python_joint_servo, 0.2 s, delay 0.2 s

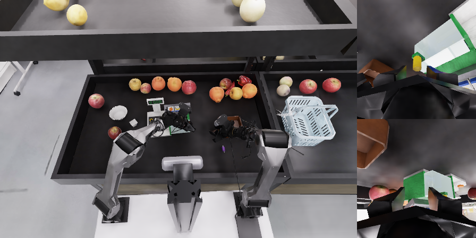R joints -4 110 -43 -80 -37 41, 380 -192 126, 52 55 -66, -71 70 3, 40. L joints -39 128 -91 -4 31 3, 412 -44 138, 36 -33 -87, 63 77 -3, 39. Camera -160 -4 1084, 54 0 -84, -3 -100 -2
right.servo_j([-0.066, 1.926, -0.749, -1.398, -0.645, 0.709])
right.gripper.move(0.040)
left.servo_j([-0.686, 2.226, -1.596, -0.071, 0.542, 0.055])
left.gripper.move(0.039)

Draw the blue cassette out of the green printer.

left.servo_j([-0.692, 2.248, -1.563, -0.063, 0.475, 0.047])
left.gripper.move(0.038)
